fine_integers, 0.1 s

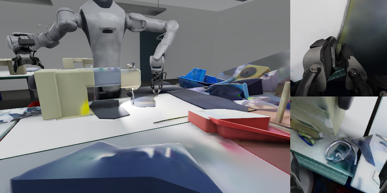R 250 -442 231, 75 32 -59, 38 -93 -2, 121. L 245 313 16, 16 -7 -98, -48 -88 -1, 8. Camera 1241 -180 308, -89 36 -27, 38 93 0
25042,-44184,23053,-25930,-5001,-13176,12060,24462,31347,1612,30037,-7612,2670,805

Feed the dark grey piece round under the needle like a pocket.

25042,-44184,23053,-25930,-5001,-13176,12060,22267,29748,1635,30381,-6177,2697,0
